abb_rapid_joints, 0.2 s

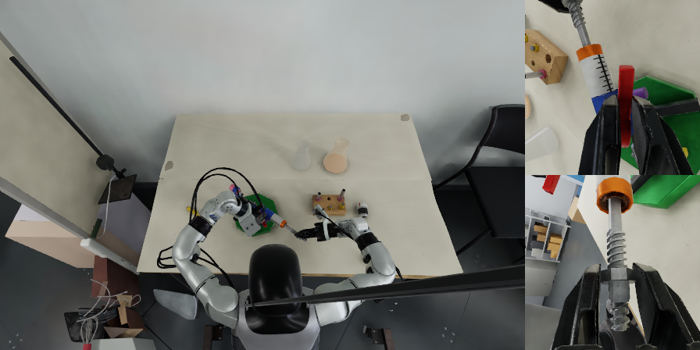R joints -51 -73 47 9 97 59 52, 249 -93 107, 3 94 -35, 38 -34 -86, 23. L joints -85 58 -61 11 -20 -31 -70, 288 36 153, -2 -55 -84, -39 77 -50, 9. Camera -96 17 1053, 53 1 -85, -3 -100 -3
T_ROB_R: MoveAbsJ [-51.3,-72.8,47.2,9.5,97.5,59.3,51.9], vmax, fine, tool0;
T_ROB_R: g_MoveTo 22.7;
T_ROB_L: MoveAbsJ [-85.3,57.7,-61.3,10.5,-19.6,-31.3,-69.8], vmax, fine, tool0;
T_ROB_L: g_MoveTo 9.4;

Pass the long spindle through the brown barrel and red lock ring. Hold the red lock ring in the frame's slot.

T_ROB_R: MoveAbsJ [-51.2,-72.7,47.0,9.5,97.2,59.3,51.9], vmax, fine, tool0;
T_ROB_R: g_MoveTo 0.0;
T_ROB_L: MoveAbsJ [-88.5,53.3,-61.8,17.4,-15.2,-42.0,-73.7], vmax, fine, tool0;
T_ROB_L: g_MoveTo 0.0;
